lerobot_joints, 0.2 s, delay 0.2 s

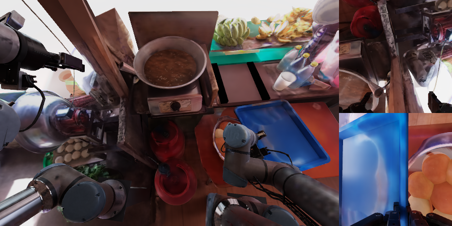R joints 85 -93 157 -173 -123 -33, 316 -339 148, 25 -56 -79, -31 73 -61, 11. L joints 73 -127 111 -103 -81 -15, 374 371 513, 49 1 -87, -1 100 1, 87. Camera 73 2 843, 45 9 -89, 11 -99 -5
{"right_j1.pos": 85.3, "right_j2.pos": -93.2, "right_j3.pos": 157.2, "right_j4.pos": -173.4, "right_j5.pos": -122.6, "right_j6.pos": -32.8, "right_grip.pos": 13, "left_j1.pos": 72.6, "left_j2.pos": -126.8, "left_j3.pos": 111.4, "left_j4.pos": -102.6, "left_j5.pos": -80.8, "left_j6.pos": -14.8, "left_grip.pos": 100}

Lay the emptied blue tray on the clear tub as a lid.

{"right_j1.pos": 92.9, "right_j2.pos": -94.4, "right_j3.pos": 156.6, "right_j4.pos": -167.5, "right_j5.pos": -124.6, "right_j6.pos": -25.3, "right_grip.pos": 1, "left_j1.pos": 72.6, "left_j2.pos": -126.8, "left_j3.pos": 111.4, "left_j4.pos": -102.6, "left_j5.pos": -80.8, "left_j6.pos": -14.8, "left_grip.pos": 100}
